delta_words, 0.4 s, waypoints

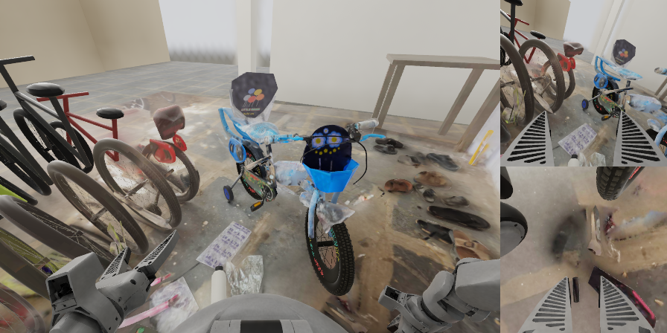R 458 836 239, -5 100 5, 68 0 74, 52. L -240 429 304, -2 33 95, 94 -32 12, 119. Base. Camera 997, 0 56 83, 100 0 0

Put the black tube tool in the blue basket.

R right 21 down 63 near 37 tipaway 3 ccw 2 tipleft 3 open 1 B500500500
